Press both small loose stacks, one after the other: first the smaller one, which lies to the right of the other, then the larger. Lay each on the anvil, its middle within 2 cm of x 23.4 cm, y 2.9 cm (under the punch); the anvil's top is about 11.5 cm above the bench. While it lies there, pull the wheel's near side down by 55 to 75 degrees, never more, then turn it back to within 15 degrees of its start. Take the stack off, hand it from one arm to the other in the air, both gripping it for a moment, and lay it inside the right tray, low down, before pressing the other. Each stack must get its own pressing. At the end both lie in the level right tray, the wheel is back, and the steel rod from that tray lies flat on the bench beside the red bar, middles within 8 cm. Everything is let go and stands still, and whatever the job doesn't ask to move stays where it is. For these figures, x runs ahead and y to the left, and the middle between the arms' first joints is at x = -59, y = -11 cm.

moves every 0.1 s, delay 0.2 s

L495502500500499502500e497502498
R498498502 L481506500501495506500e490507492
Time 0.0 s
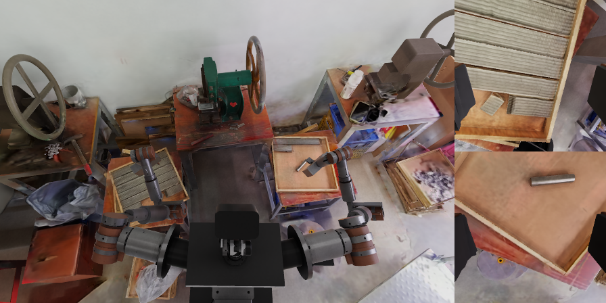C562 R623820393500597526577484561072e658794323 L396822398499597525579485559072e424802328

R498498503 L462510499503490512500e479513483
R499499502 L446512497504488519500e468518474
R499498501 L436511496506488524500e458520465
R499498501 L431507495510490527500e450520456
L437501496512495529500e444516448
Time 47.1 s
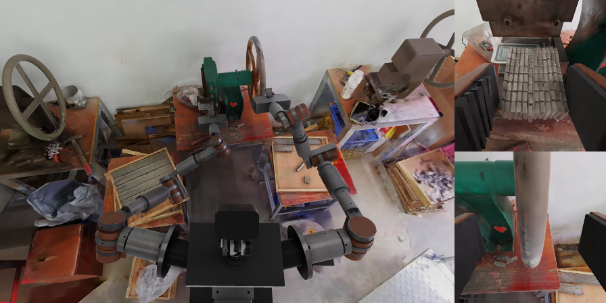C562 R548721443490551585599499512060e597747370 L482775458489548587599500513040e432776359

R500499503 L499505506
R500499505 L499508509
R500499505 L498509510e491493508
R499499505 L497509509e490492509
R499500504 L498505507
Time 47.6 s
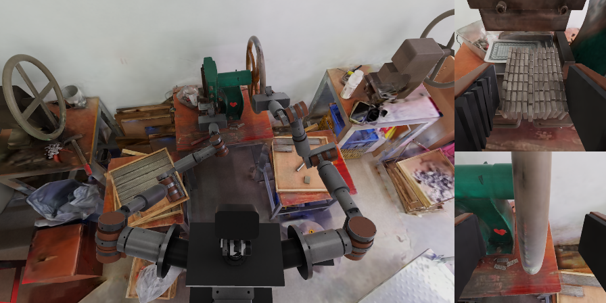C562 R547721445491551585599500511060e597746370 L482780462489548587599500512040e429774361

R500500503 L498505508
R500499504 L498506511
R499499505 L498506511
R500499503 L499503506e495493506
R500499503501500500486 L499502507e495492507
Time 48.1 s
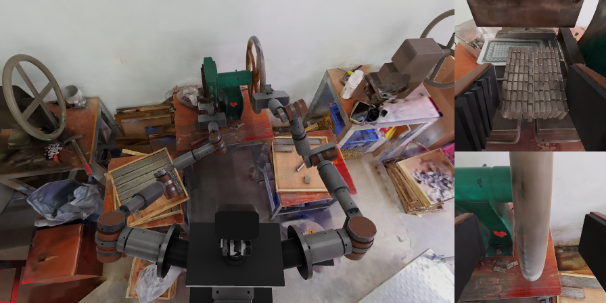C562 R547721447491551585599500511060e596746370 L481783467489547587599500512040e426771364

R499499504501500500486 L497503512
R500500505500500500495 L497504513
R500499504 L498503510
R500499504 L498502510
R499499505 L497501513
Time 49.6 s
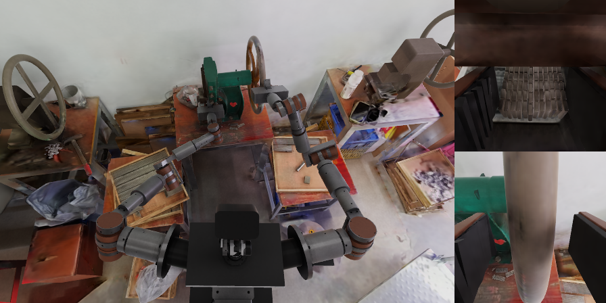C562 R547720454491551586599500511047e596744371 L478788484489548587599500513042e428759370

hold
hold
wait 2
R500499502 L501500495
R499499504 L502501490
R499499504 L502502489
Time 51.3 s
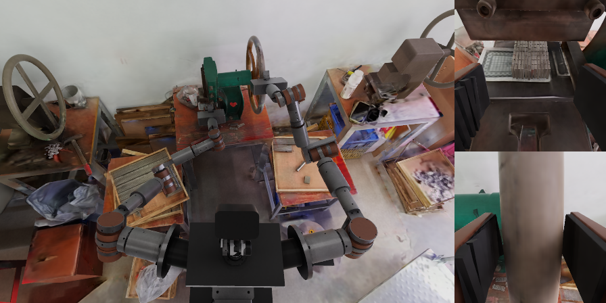C562 R546715462490551586599500511037e593737372 L480783472489547587599500513053e425766368

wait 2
R500500500500500500495
R500500500500500500495
R500499500500500500495
R500500500500500500495
R500500500500500500495
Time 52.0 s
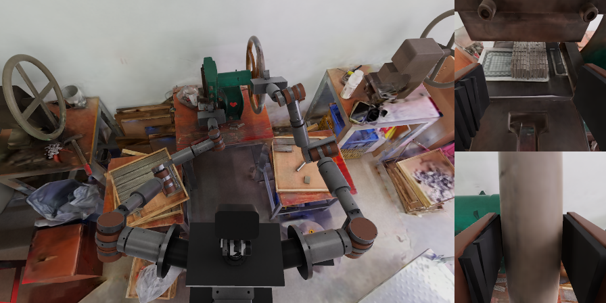C562 R546715462490551586599500511032e593737372 L480782472489547588599500513053e424766368

R500500500500500500495
R500500500500500500495
R501505497501500500508
R501509493503500500500
R501511492503500501500
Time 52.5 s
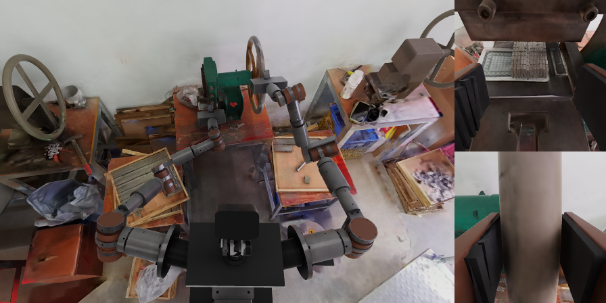C562 R546715462491550586599499511031e594738372 L480782472489547588599500513053e424766368

R501513492503500501500
R501512492503500501500
R501512493503500500500
R501513494503500500500
R501513494504500501500
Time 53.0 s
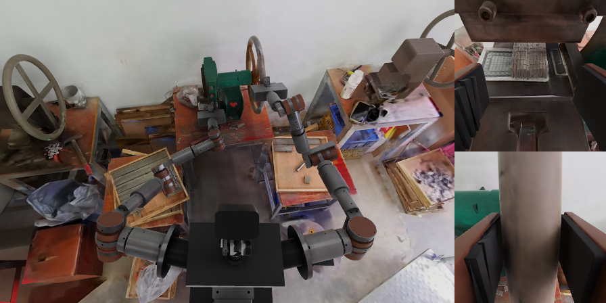C562 R546719458490544589599499512031e597747370 L480782472489547588599500513053e424766368

R501513494504500501500
R501513494503500501500
R501513495503500501500
R501514495503500501500
R501515495503500501500
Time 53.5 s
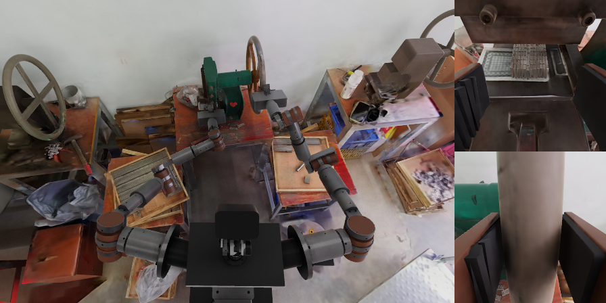C562 R547725455489537592599499512030e601756368 L480782472489547588599500513053e424766368

R501515495503500501500
R501514496503501501500
R501514497503501501500
R500514497503500501500
R500515497503500501500
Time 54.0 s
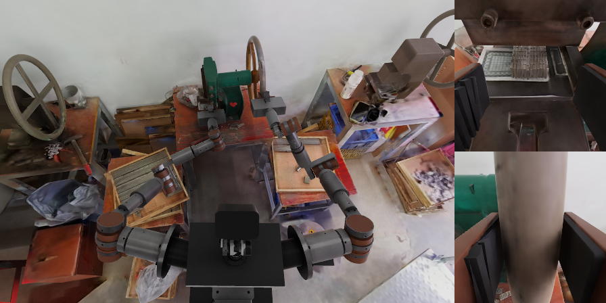C562 R547732453489530595599499511031e604765364 L480782472489547588599500513053e424766368

R501516497503500501500
R500515497503500501500
R500515499503500501500
R500515500503500501500
R500515499503500501500
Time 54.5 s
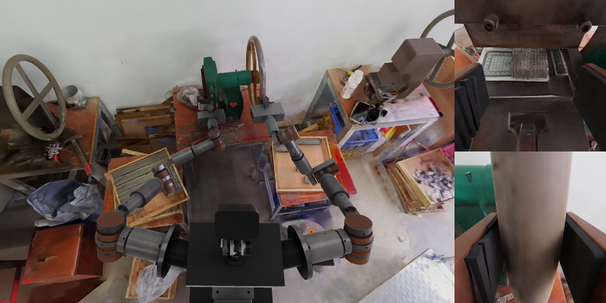C562 R547739452489523597599499511031e608773359 L480782472489547588599500513053e424766368

R500516499503500501500
R500515499503500501500
R500514500503500501500
R500515501503500501500
R500515502503500501500
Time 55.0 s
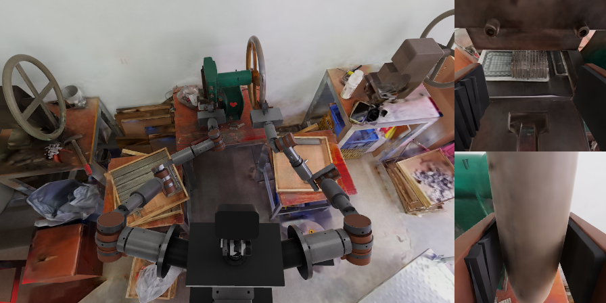C562 R547746452489516598599499512031e612780354 L480782472489547588599500513053e424766368

R500516502503500501500
R500515501503500501500
R500514502503500501500
R500515503503500501500
R499515503503500501500
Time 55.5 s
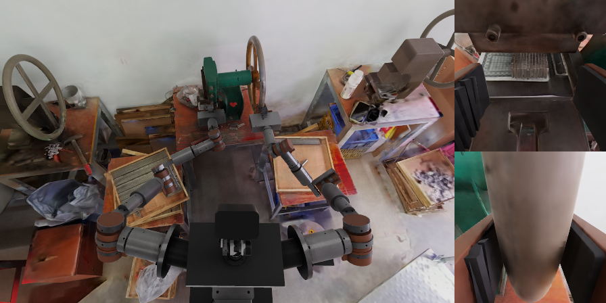C562 R547753453488509599599498512031e614786349 L480782472489547588599500513053e424766368

R499513503503500501500
R499512503502500501500
R500509502
R500508502502500501500
R500508503
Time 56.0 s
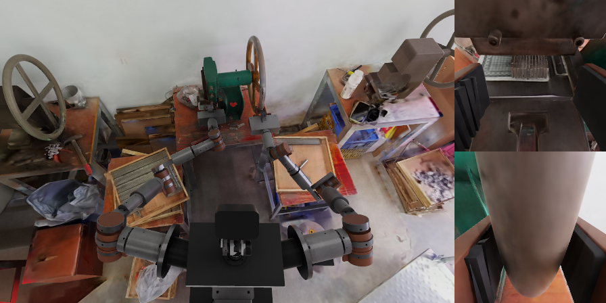C562 R547759455488503599599498512030e615790345 L480782472489547588599500513053e424766368

R500509503501500501500
R499505502
R500501500
R500498499
R500496498499500500500
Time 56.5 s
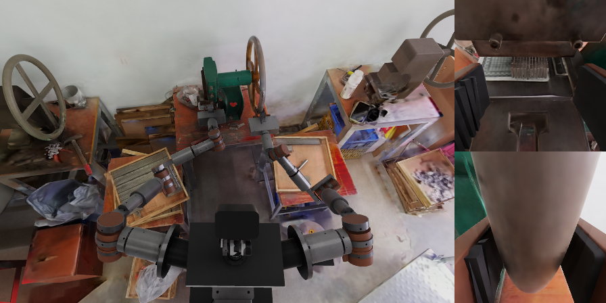C562 R547762456488501599599498512031e615792343 L480782472489547588599500513053e424766368

R500495497
R500493497498500500500
R500492497
R500488497498500500500
R500487496496500500500
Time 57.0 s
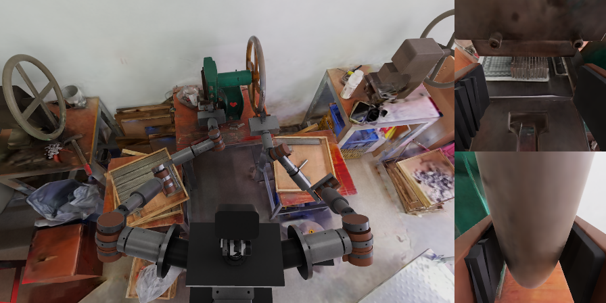C562 R547761455489504599599498511030e615791345 L480782472489547588599500513053e424766368

R499491497
R500497499
R500499500
hold
R500495499499500500500
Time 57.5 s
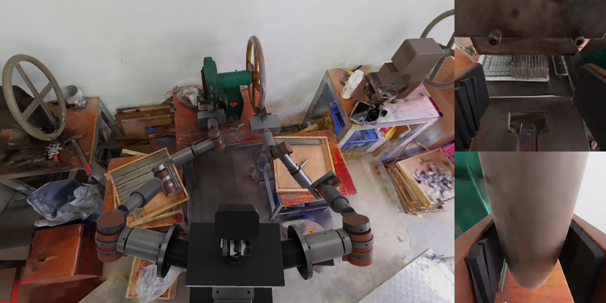C562 R547758453489509599599499511031e614788347 L480782472489547588599500513053e424766368

R500491498498500500500
R499484497496500500500
R499478496495500500500
R500473497494500500500
R500472498493500499500
R499469500494500500500
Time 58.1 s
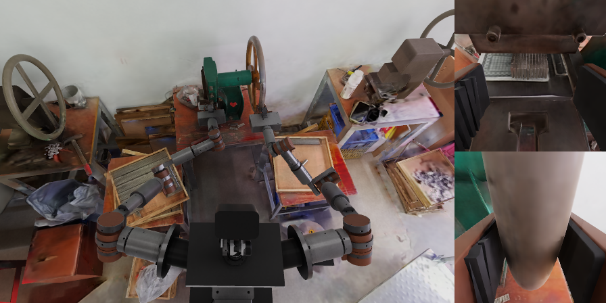C562 R548752451489517598599499511031e612783352 L480782472489547588599500513053e424766368

R498469502494500500500
R499470504494500500500
R499471505494500500500
R498472506494500499500
R498471508494500499500
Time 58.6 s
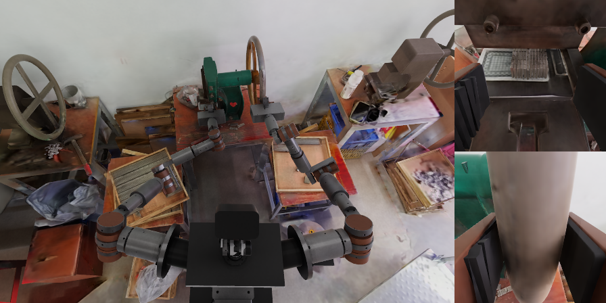C562 R547738452490531595599499511031e606769362 L480782472489547588599500513053e424766368

R498472510493500500500
R498473511493500500500
R498474512494500500500
R498475513494500500500
R497477513494500499500
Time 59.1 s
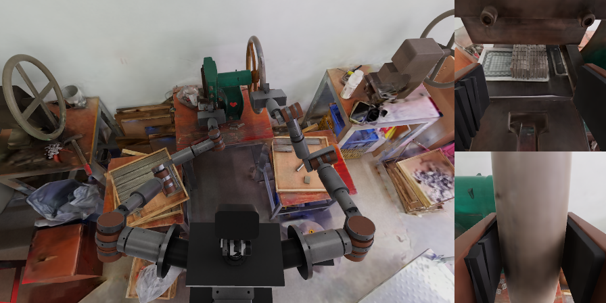C562 R547724457490544589599499511031e598751369 L480782472489547588599500513053e424766368

R498479513494500499500
R498484511495500500500
R498489508497500501500
R499493504
R500497501
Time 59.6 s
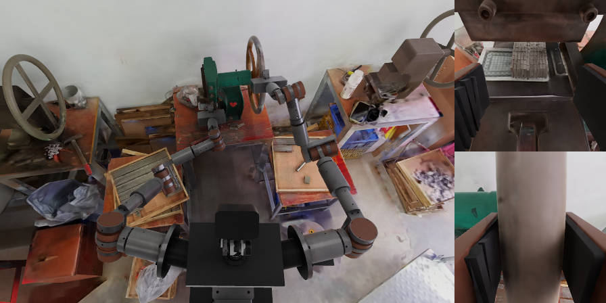C562 R546715463491553584599499512030e592735372 L480782472489547588599500513053e424766368

hold
hold
R500499500500500500540 L499503505
R500499499500500500540 L499506511
R500500499500500499521 L498507512
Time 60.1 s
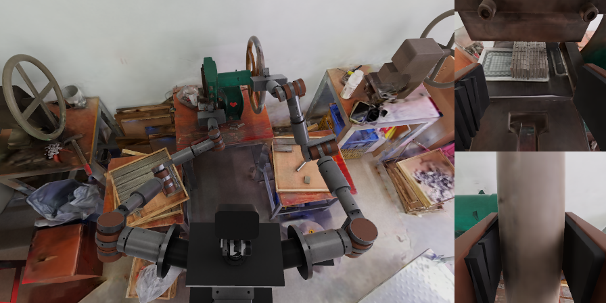C562 R546714464490554584599500512040e592733372 L480783472489547587599500512053e425766368

L497505512
L498505512
L499503507
R500499498 L498501508
R501497497 L498502512
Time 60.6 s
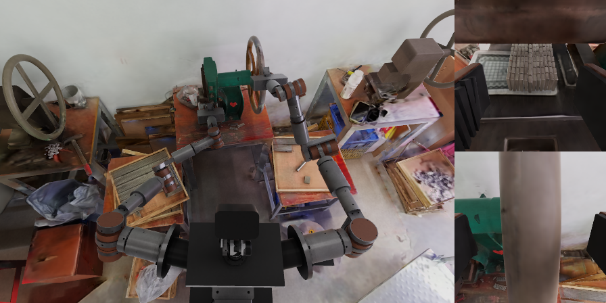C562 R546713464490553584599500511071e592733372 L479787478489547587599501512053e426763369

R501497497 L498501511
R500497496 L498502509
R500496495 L499503509
R500497497 L499502505500500500460
R500500500 L500500501500500500460
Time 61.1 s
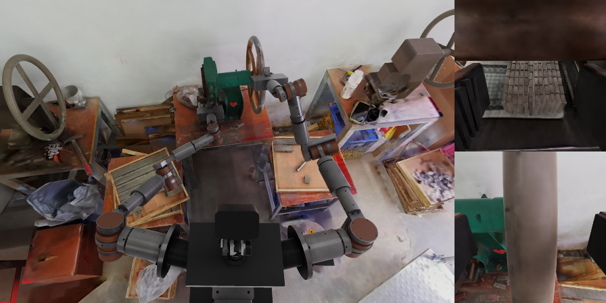C562 R546711463490553584599500512071e592732372 L478788484489547587599501512053e427760369

L500500500500500500460
L500500500500500500460
L500500500500500500460
R501498497 L500498497
R501496495 L501496494
